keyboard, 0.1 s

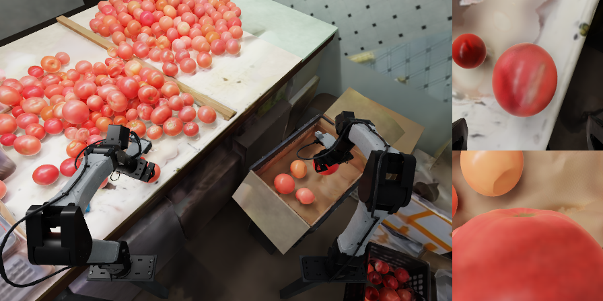R 409 858 525, -4 100 5, 91 1 42, 89. L -285 810 468, 14 93 35, 94 -1 -35, 89. Camera 923, 2 82 57, 100 -2 0

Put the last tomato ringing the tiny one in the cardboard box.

R> d4 f13 x2 L> d1 f11 w5 x1
